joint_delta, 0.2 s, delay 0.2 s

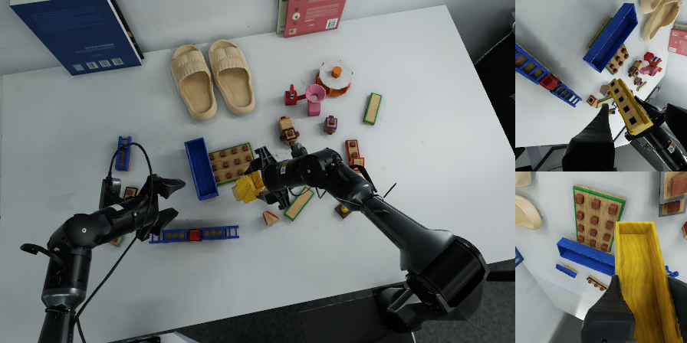R joints 28 100 -73 30 45 84, 328 -27 138, 16 53 -83, -92 -22 -31, 52. L joints -4 79 -59 -44 54 -35, 312 149 205, 34 -60 -72, 63 -43 65, 67. Camera 118 13 930, 29 -6 -96, -19 -98 0

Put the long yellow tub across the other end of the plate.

R537504457299451521486 L504484498529488514501
